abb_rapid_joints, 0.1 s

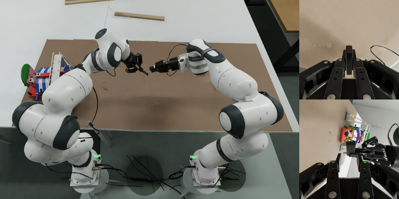R joints 24 -3 -10 -129 80 111 134, 467 -34 251, -6 95 -32, -25 30 92, 36. L joints 19 -12 -47 -121 -41 124 -53, 471 37 243, 7 -49 -87, 71 -59 39, 12. Camera -189 -7 1126, 46 -1 -89, 0 -100 2
T_ROB_R: MoveAbsJ [23.7,-3.4,-9.8,-129.1,79.7,111.0,134.3], vmax, fine, tool0;
T_ROB_R: g_MoveTo 35.5;
T_ROB_L: MoveAbsJ [18.9,-12.1,-47.0,-121.1,-41.3,123.7,-52.7], vmax, fine, tool0;
T_ROB_L: g_MoveTo 12.2;

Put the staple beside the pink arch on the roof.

T_ROB_R: MoveAbsJ [20.7,-6.7,-12.9,-131.1,75.8,106.7,135.5], vmax, fine, tool0;
T_ROB_R: g_MoveTo 35.2;
T_ROB_L: MoveAbsJ [19.7,-13.0,-45.3,-119.6,-40.6,119.2,-50.2], vmax, fine, tool0;
T_ROB_L: g_MoveTo 0.0;
